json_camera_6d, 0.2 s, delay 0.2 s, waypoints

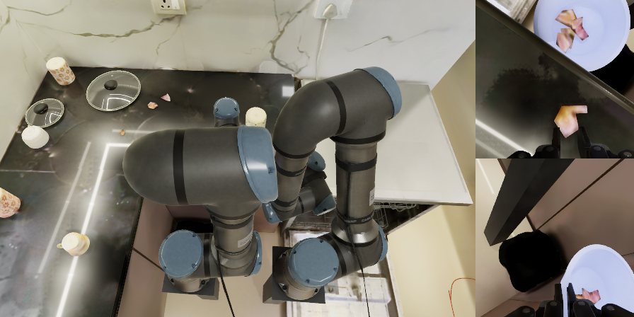R 55 165 1098, -62 51 60, -73 -66 -20, 7. L -35 7 1107, -1 50 87, -84 46 -27, 21. Camera 977, 1 -50 -87
{"right": {"position": [0.055, 0.165, 1.098], "rotation": [-0.292, 0.557, -0.778, -0.727, -0.658, -0.198], "gripper": 0.007}, "left": {"position": [-0.035, 0.007, 1.107], "rotation": [0.539, 0.731, -0.418, -0.842, 0.464, -0.274], "gripper": 0.021}}

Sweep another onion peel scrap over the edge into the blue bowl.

{"right": {"position": [0.055, 0.166, 1.097], "rotation": [-0.293, 0.553, -0.780, -0.727, -0.659, -0.194], "gripper": 0.000}, "left": {"position": [0.009, 0.070, 1.072], "rotation": [0.455, 0.775, -0.439, -0.891, 0.392, -0.231], "gripper": 0.021}}
